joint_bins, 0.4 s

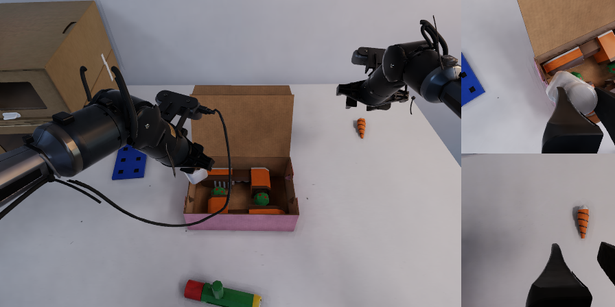R joints 1 115 -104 -2 49 15, 537 -280 144, 53 -7 -85, -18 -98 -2, 42. L joints -32 90 -72 3 47 -2, 357 115 157, 41 -21 -89, -46 -89 0, 31. Camera 10 31 575, 65 1 -76, -1 -100 -1

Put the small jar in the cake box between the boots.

115 159 103 133 127 117 108 121 147 111 115 136 166 51
